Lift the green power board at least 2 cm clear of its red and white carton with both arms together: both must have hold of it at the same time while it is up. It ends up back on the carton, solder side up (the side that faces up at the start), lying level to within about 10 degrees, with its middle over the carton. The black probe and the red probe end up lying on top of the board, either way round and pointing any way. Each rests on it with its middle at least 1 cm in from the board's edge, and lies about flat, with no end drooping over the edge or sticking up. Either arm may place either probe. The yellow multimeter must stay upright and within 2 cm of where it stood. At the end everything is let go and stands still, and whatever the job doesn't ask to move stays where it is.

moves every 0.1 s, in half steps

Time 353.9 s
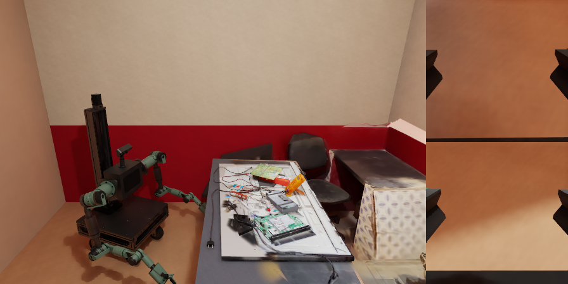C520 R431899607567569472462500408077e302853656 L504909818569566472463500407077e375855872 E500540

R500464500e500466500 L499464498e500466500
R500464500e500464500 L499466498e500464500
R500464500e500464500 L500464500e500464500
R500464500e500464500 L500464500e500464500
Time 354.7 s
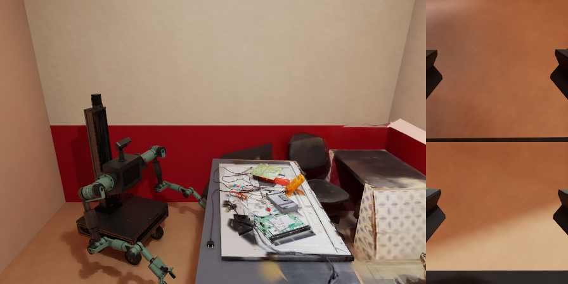C520 R431885607567569472462500408077e302839656 L504895817569566472463500407077e375841872 E500540

R500464500e500466500 L500464500e500466500
R500466500e500464500 L500466500e500466500
R500466500e500464500 L499466498e500464500
R500464500e500464500 L499464498e502464499
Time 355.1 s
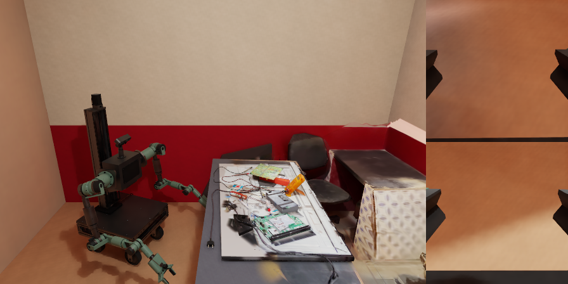C520 R431878607567569472462500408077e302832656 L504888817570566472463500407077e375834872 E500540

R500464500e500464500 L500464500e502464499
R500464500e500464500 L502464499e502464499
R500464500e500464500 L500464500e502464499
R500464500e500466500 L500464500e500466500
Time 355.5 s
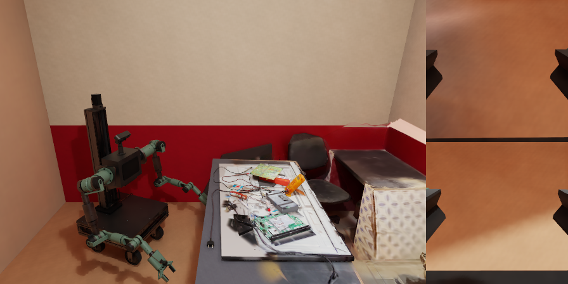C520 R431871607567569472462500408077e302825656 L504881817569566472463500407077e375827872 E500540

R499464498e499466498 L500466500e500466500
R500466500e500464500 L500464500e500464500
R500464500e500464500 L500464500e500464500
R500464500e500464500 L500464500e499464498
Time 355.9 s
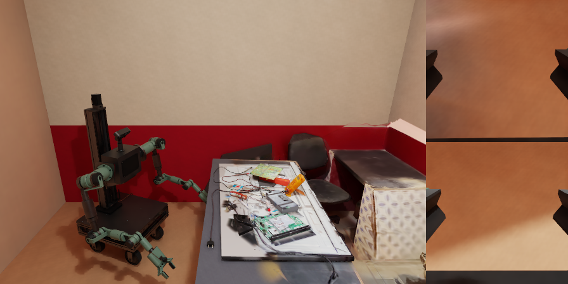C520 R431865607567569472462500408077e302819656 L504875817569566472463500407077e375821872 E500540

R500466500e500464500 L500464500e500464500
R500464500e500464500 L500464500e500464500
R500464500e500464500 L502466499e502466499
R500466500e500466500 L501466497e502466499
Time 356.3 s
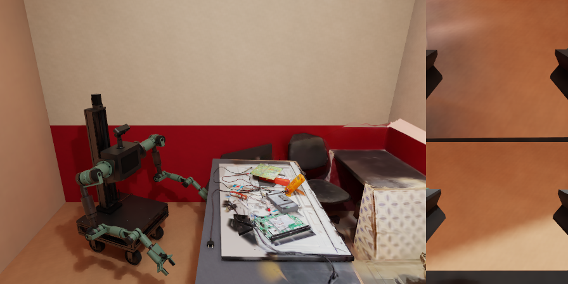C520 R431858607567569472462500408077e302812656 L504868818569566472463500407077e375814872 E500540

R500466500e500464500 L499464498e500464500
R500464500e500464500 L500464500e500464500
R500464500e500464500 L500464500e500464500
R500464500e500464500 L500464500e500464500
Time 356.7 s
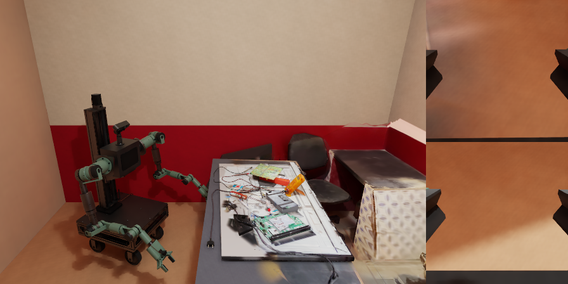C520 R431850607567569472462500408077e302804656 L504860817569566472463500407077e375806872 E500540

R500464500e500466500 L500464500e500466500
R500464500e500466500 L500464500e500466500
R500464500e500464500 L500466500e500464500
R500464500e500464500 L500466500e500464500
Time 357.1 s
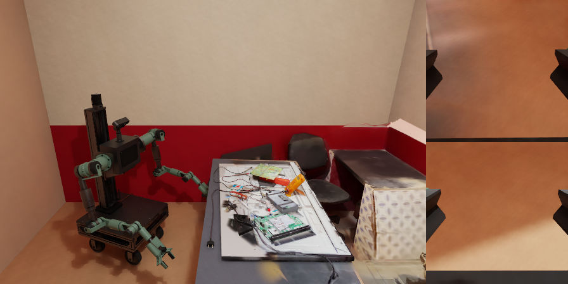C520 R431843607567569472462500408077e302797656 L504853817569566472463500407077e375799872 E500540

R500466500e500464500 L500464500e500464500
R500466500e500464500 L500464500e500464500
R500464500e500464500 L500464500e500464500
R500464500e500466500 L500464500e500464500
